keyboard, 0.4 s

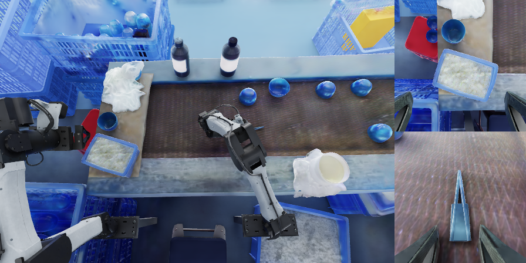R 198 902 363, 84 51 21, 24 -1 -97, 44. L -401 583 223, 0 89 45, 100 -1 1, 98. Camera 918, -2 93 37, 100 2 0

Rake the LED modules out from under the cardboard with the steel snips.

R> a1 f2 x1
